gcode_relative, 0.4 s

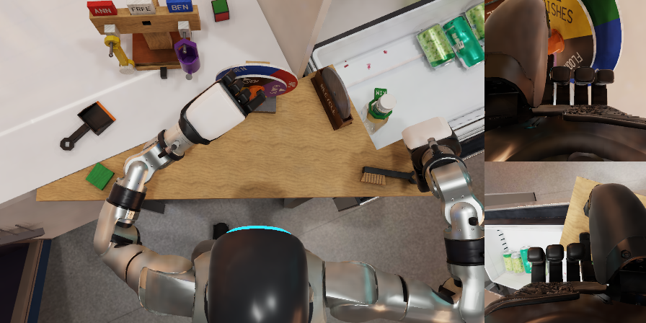R 215 -343 54, -25 4 -97, 96 9 -25, 33, tips -64 76 186, -70 127 191, -56 85 122, -74 95 116, -93 101 109. L 348 -1 122, 46 -76 -46, -1 51 -86, 23, tips -24 -74 194, -26 -118 200, -29 -83 134, -49 -87 131, -70 -93 128. Camera 81 27 878, 18 0 -98, -1 -100 0

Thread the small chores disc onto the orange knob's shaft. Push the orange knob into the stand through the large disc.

T1 G91 G1 X0.0 Y0.0 Z0.0 A0.0 B0.0 C0.0 S38.6
T2 G91 G1 X1.6 Y1.8 Z-0.8 A-0.4 B0.0 C0.5 S51.6
T2 M100 (thumb) -0.6 9.8 3.3
T2 M100 (index) -0.6 -10.1 4.4
